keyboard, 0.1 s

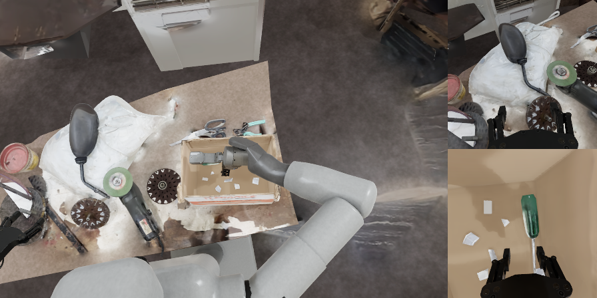R -70 1007 192, -23 97 8, 3 -8 100, 43. L -643 779 -6, 19 58 80, 97 2 -25, 72. Camera 1054, -7 97 25, 100 7 0

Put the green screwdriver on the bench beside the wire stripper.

R> f1 x1
